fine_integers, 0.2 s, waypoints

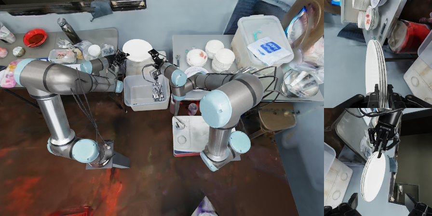R 540 42 249, 79 47 -40, 34 21 92, 87. L 636 212 167, 60 -68 -42, -27 32 -91, 18. Camera -142 7 1076, 38 -1 -92, -6 -100 -1
54031,4217,24924,11102,19633,12838,8710,63560,21224,16670,-8351,22087,-14132,1750

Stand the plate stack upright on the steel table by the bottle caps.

53172,3776,26151,11094,19661,12841,8722,63572,21220,16685,-8342,22093,-14141,0
